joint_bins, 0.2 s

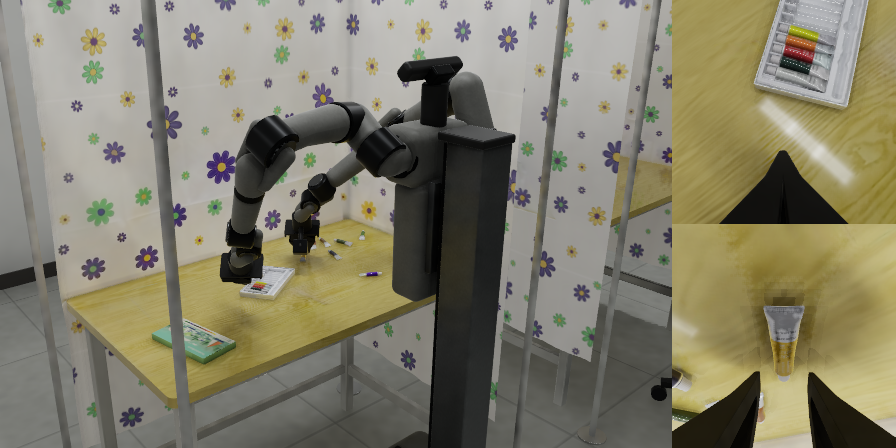R joints -64 2 -96 -61 -25 20 -58, 501 -3 27, 28 -24 -93, 65 76 0, 30. L joints -34 97 -75 -115 48 -6 -13, 306 319 84, 50 -40 -77, -63 -78 0, 0. Camera -1088 1146 823, 73 -59 -34, -63 -78 0

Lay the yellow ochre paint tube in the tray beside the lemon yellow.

132 126 129 134 126 126 129 84 128 128 128 128 128 128 128 0
